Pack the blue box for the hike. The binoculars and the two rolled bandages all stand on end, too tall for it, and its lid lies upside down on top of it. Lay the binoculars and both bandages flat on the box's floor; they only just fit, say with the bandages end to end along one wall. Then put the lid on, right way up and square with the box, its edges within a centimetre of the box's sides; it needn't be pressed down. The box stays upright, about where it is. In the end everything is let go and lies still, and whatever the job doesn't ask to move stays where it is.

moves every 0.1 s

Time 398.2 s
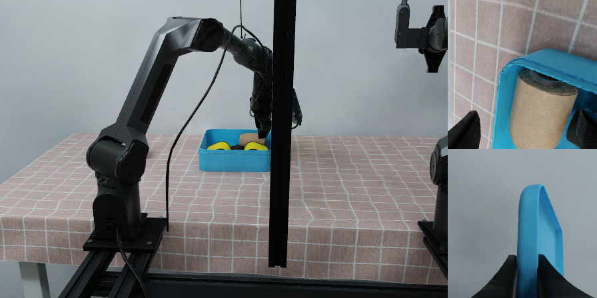C519 R619532527521518596503402517010 L521589548496583555507555417062

L430472485498504528518
L419482486496505534514
L414489488494505537517
L413491488493505537511
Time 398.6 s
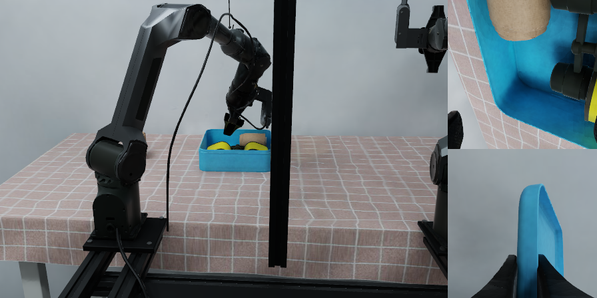C519 R619532527521518596503402517010 L498584542470580551481548414085

L414492487491505537505
L414493486490505538500
L415493486488504537500
L416493486487504537500
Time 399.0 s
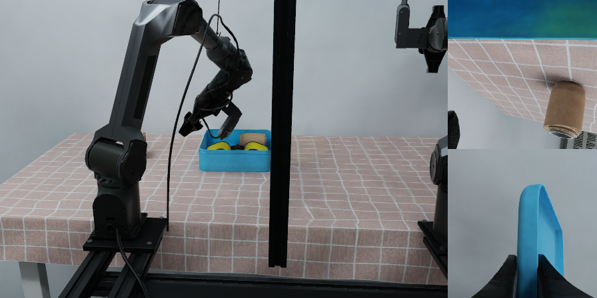C519 R619532527521518596503402517010 L472584537442569545461524411087

L426495490488503531500
L436496492490502526500
L454498497493501517500
L467501500496500511500
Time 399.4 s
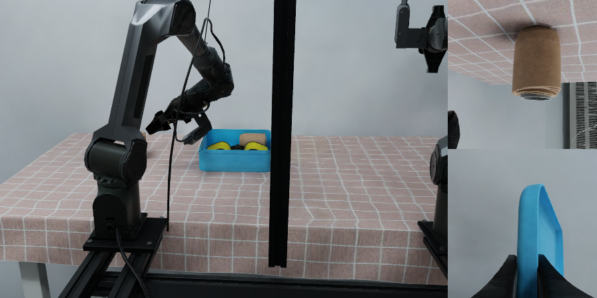C519 R619532527521518596503402517010 L454584535428557540454505411087

L479501500498500506500
L487500499498500504500
L491500499
L492499499
